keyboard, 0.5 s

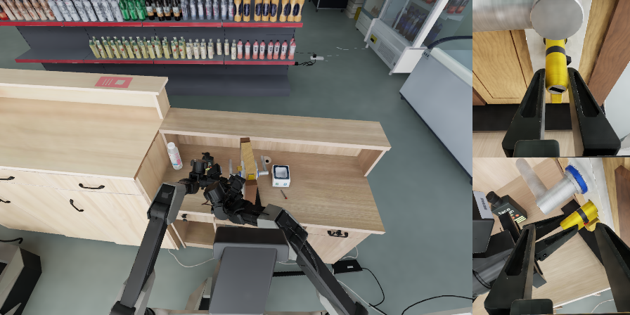R -19 754 502, 17 40 90, 85 40 -34, 47. L -23 839 562, 96 25 11, 12 0 -99, 17. Camera 1013, 0 76 65, 100 0 0

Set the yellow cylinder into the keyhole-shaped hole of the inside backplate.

L> d12 x17
